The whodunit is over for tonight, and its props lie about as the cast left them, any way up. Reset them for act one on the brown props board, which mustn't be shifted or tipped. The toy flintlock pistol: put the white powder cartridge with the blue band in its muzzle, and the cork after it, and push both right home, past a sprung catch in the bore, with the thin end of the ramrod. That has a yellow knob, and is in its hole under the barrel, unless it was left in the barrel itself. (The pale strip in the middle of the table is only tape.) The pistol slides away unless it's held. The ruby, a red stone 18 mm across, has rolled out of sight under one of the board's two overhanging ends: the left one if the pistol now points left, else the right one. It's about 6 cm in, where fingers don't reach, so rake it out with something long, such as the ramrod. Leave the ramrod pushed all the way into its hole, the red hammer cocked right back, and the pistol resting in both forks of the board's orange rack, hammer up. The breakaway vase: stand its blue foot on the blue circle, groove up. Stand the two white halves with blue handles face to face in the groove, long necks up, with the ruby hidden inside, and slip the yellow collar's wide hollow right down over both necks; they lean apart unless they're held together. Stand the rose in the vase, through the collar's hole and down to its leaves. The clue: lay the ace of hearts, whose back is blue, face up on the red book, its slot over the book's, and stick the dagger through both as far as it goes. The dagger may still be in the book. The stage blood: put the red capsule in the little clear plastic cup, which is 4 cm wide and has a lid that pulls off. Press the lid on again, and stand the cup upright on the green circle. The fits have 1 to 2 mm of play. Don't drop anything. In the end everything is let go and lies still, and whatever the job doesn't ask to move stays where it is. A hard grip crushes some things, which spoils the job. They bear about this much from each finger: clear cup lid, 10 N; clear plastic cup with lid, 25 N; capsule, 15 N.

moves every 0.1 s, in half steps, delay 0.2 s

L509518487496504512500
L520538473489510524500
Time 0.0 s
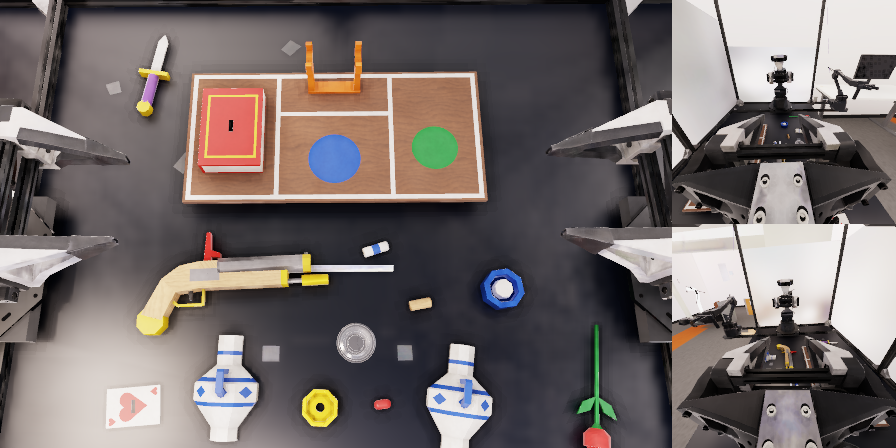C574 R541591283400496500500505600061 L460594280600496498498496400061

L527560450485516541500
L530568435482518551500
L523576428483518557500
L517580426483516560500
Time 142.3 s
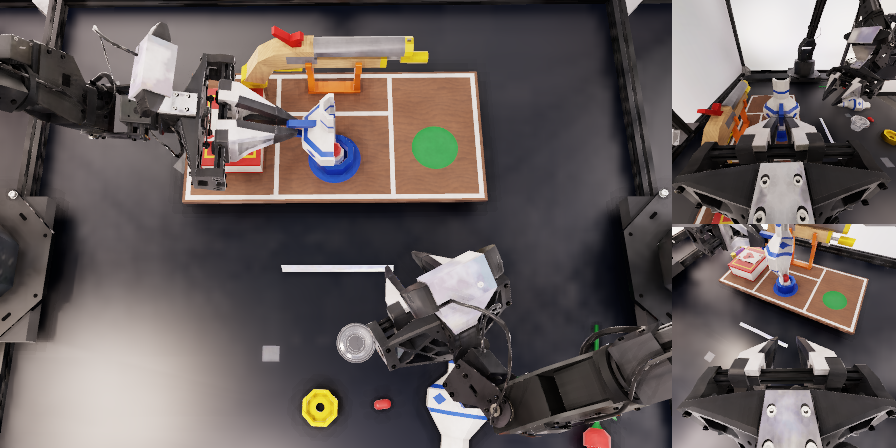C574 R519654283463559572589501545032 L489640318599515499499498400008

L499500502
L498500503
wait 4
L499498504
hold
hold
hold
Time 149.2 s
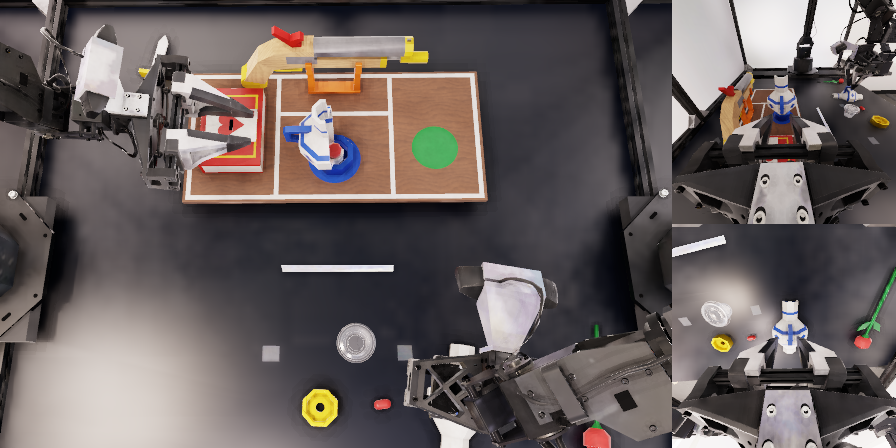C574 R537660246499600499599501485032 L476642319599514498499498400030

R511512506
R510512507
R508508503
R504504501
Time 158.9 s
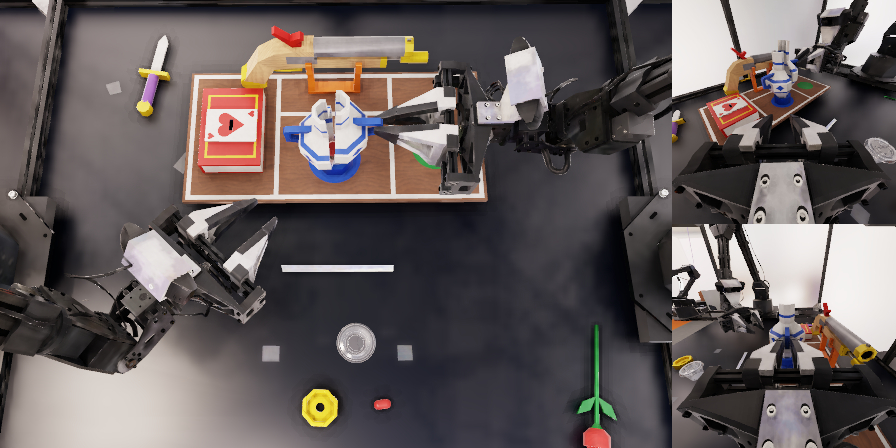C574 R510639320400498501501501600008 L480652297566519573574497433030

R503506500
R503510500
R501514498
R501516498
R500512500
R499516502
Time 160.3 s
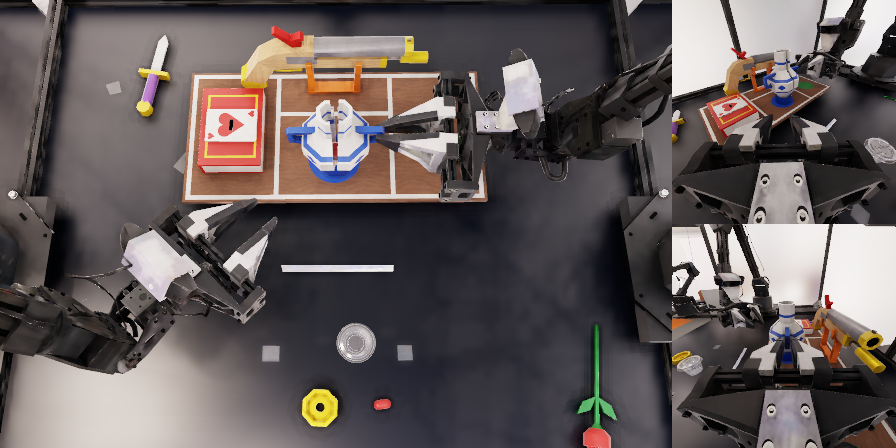C574 R511643319400498502502502600008 L480652297566519573574497433030

hold
hold
hold
hold
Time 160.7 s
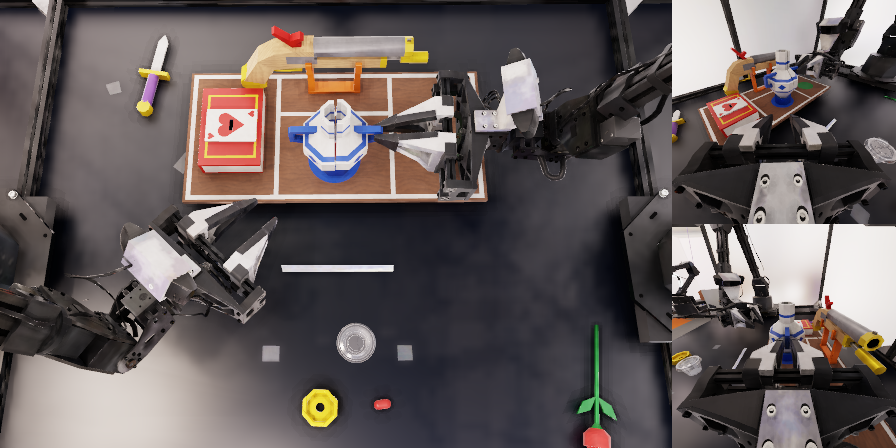C574 R511643320400498501501501600008 L480652297566519573574497433030

R502500501500500500523 L511490488495490504531
R502500501500500500523 L521484475491482508531
R500500500500500500518 L533490438479478519519
L536500410467478528500
R512498501 L534512386459488532500
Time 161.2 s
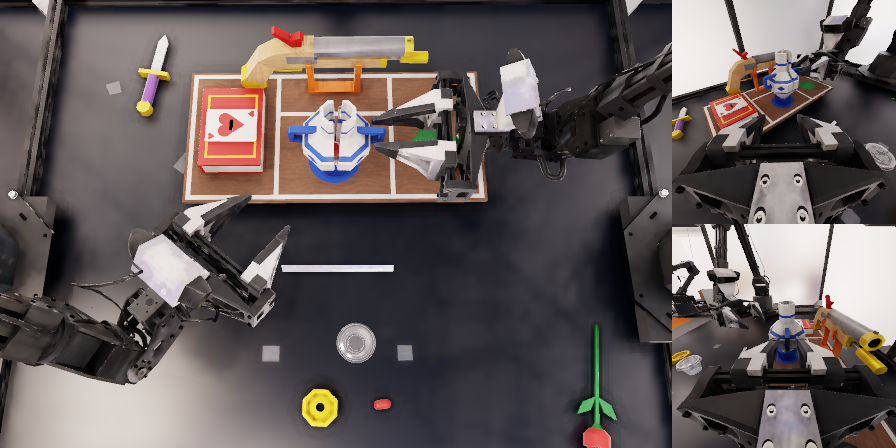C574 R510643319400498501501501600029 L482650295559524577579499439058

R520498500 L531518377456494532500
R542500501 L528522374456502530500
R558498503 L526524370458508526500
R562496503 L522524369461514523500
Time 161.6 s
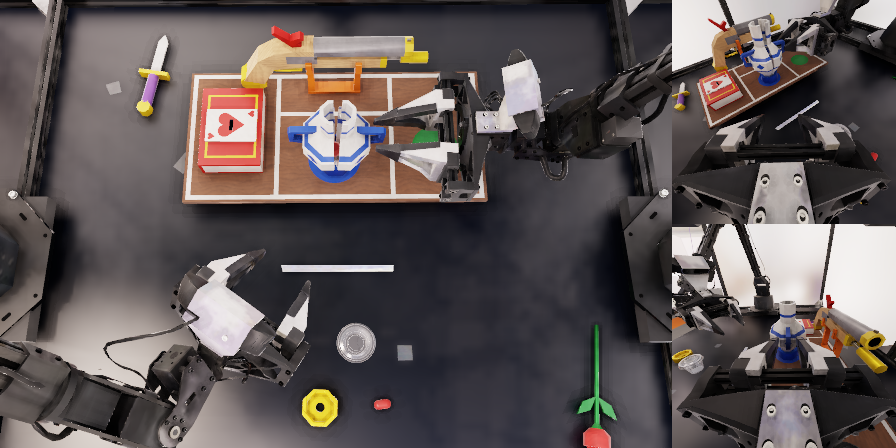C574 R512644319400498500500501600030 L487653277546551573583504445060

R557496500 L520526368461518523500
R544492498 L519522377466520519500
R534492498 L517520386468520516500
R521494495 L514516401473518513500
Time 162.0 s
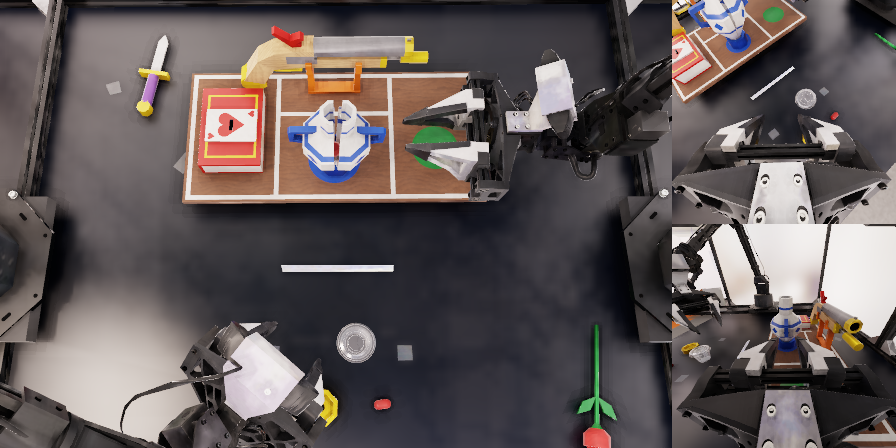C574 R521644320400498501501502600030 L490656256541573555578503438060

R512494497 L511516414477514511500
R507494498 L510512433482512507500
R507494498 L508512449486510505500
R506494499 L508506469493506502500
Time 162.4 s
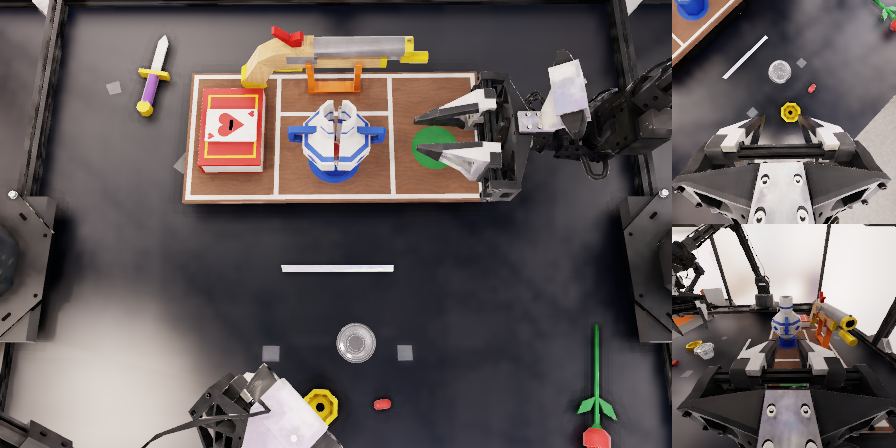C574 R523644320400498501501501600030 L491659240539583539572500430060

R506494499 L507502480
R506496499 L507500488
R504496501 L506500489
L507500490
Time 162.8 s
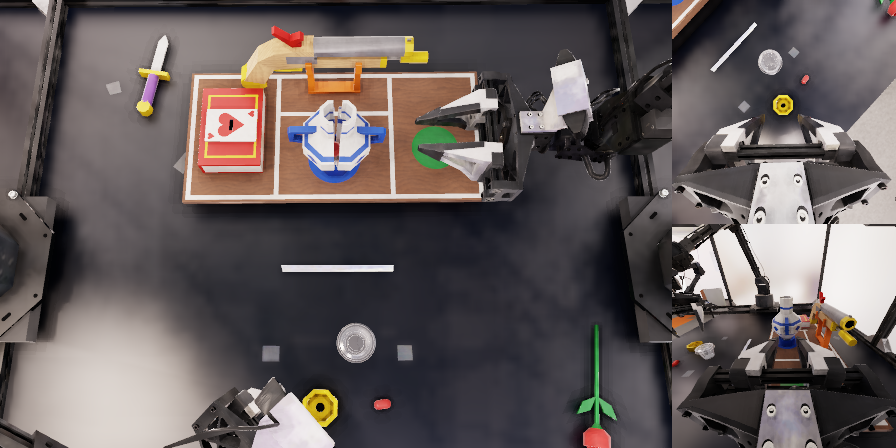C574 R524644319400498501501501600030 L492660236537586535570499429060

L506500492
L506500492
L504500495
hold
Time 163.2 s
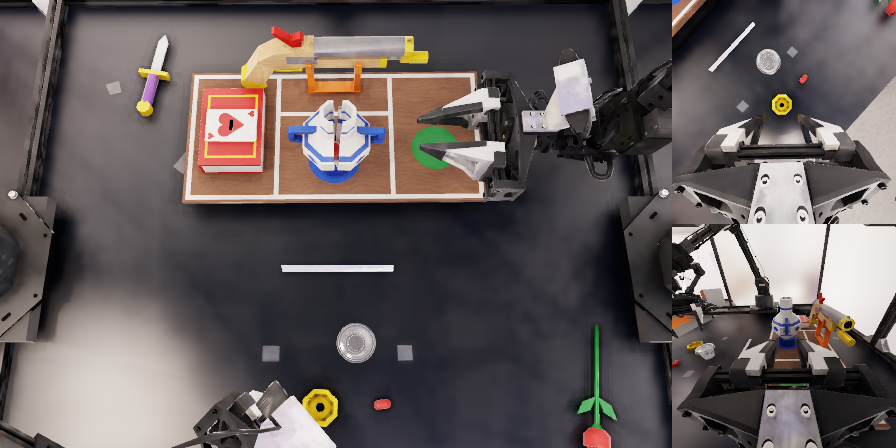C574 R524643320400498501501501600030 L492660235538586535570498429060

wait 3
L507514508
L511528516
L513532519
L508526523
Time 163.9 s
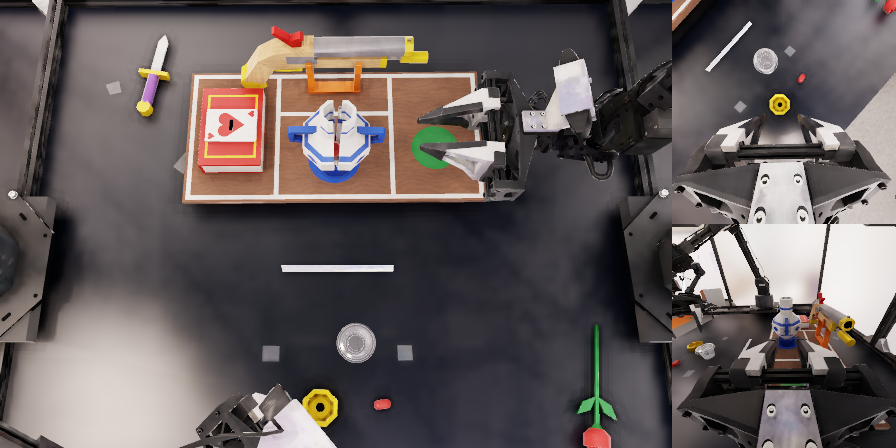C574 R524643320400498501501501600030 L493661235539586534569498427060

L505524524
L503522520
L500524520
L500524520
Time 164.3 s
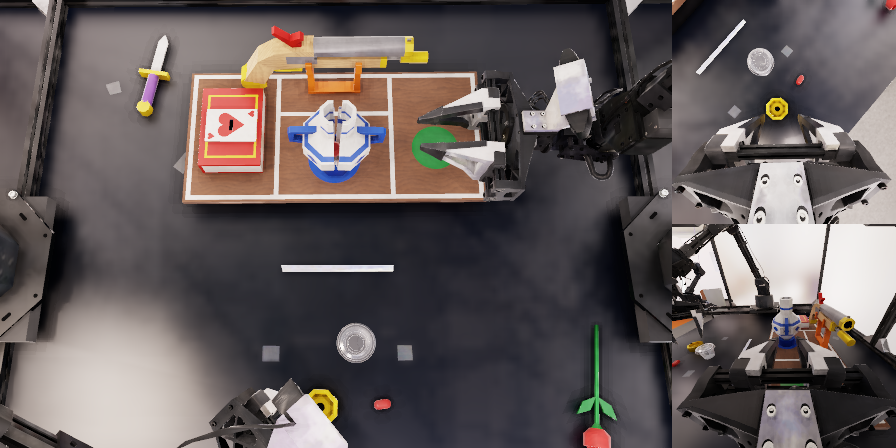C574 R524643320400498501501501600030 L495665236540585533568497427060

L502520521
L502520521
L502518521
L499514519
